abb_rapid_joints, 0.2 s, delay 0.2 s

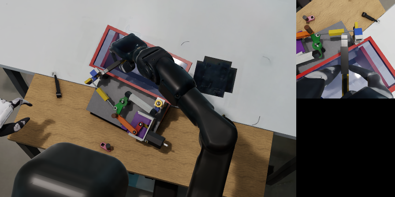R joints -98 -17 77 32 12 6 29, 517 124 259, -5 26 -96, 59 79 18, 11, tips 1 94 166, 1 130 179, -12 97 120, -32 101 120, -51 103 119. L joints 26 61 20 -44 6 15 0, 310 324 213, 52 -51 -69, 82 7 56, 34, tips -13 107 156, -14 163 161, 5 116 106, 20 117 104, 41 119 105. Camera -16 -147 1315, 39 13 -91, 31 -95 0
T_ROB_R: MoveAbsJ [-97.8,-16.8,77.1,31.6,12.2,6.0,28.7], vmax, fine, tool0;
T_ROB_R: g_MoveTo 10.7;
T_ROB_R: Set_thumb [1.0,93.7,166.5];
T_ROB_R: Set_index [1.3,129.5,179.0];
T_ROB_R: Set_middle [-12.0,96.7,120.1];
T_ROB_R: Set_ring [-32.1,100.7,119.6];
T_ROB_R: Set_little [-50.7,103.5,118.7];
T_ROB_L: MoveAbsJ [25.6,60.7,19.7,-43.9,6.1,15.0,0.1], vmax, fine, tool0;
T_ROB_L: g_MoveTo 33.8;
T_ROB_L: Set_thumb [-13.2,107.3,156.4];
T_ROB_L: Set_index [-14.0,163.1,161.5];
T_ROB_L: Set_middle [4.7,115.9,106.3];
T_ROB_L: Set_ring [20.1,116.5,103.6];
T_ROB_L: Set_little [41.1,119.4,104.5];

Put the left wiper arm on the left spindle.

T_ROB_R: MoveAbsJ [-102.4,-8.8,84.7,37.7,1.2,6.5,25.3], vmax, fine, tool0;
T_ROB_R: g_MoveTo 0.0;
T_ROB_R: Set_thumb [1.1,93.5,166.6];
T_ROB_R: Set_index [1.3,129.6,179.0];
T_ROB_L: MoveAbsJ [25.2,60.3,19.9,-43.5,6.3,14.2,0.2], vmax, fine, tool0;
T_ROB_L: g_MoveTo 39.8;
T_ROB_L: Set_thumb [-13.2,107.3,156.3];
T_ROB_L: Set_index [-13.9,162.7,161.5];
